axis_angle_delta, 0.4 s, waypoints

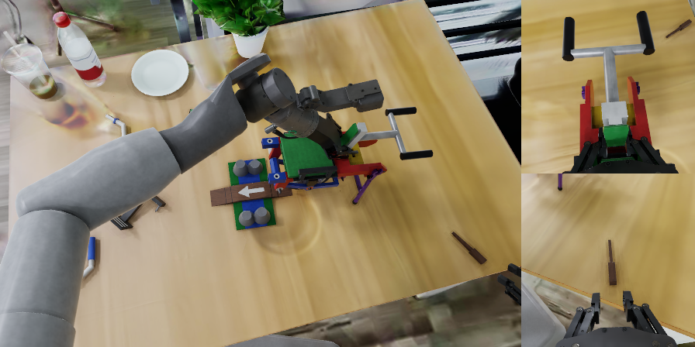R 337 -460 46, 62 61 -50, 70 -72 -2, 28. L 531 -102 177, 16 -62 -77, -97 -25 -1, 20. Camera 123 25 878, 43 4 -90, 10 -100 0

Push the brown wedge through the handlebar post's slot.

right position: 3.3 2.6 -3.0; rotation: -0.74 -0.61 0.29 1.8; gripper: 2.9
left gripper: 0.0
